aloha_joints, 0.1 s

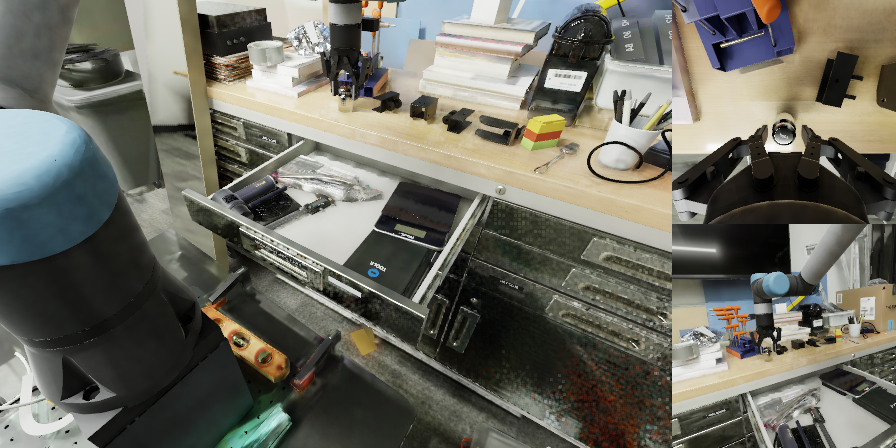R joints -172 -49 80 -121 -90 4, 688 229 51, 0 0 -100, 6 -100 0, 53. Camera -11 -295 339, 60 48 -64, 62 -79 -1
[-3.005, -0.858, 1.402, -2.117, -1.571, 0.077, 0.63]

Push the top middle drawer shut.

[-3.005, -0.889, 1.387, -2.069, -1.571, 0.078, 0.63]
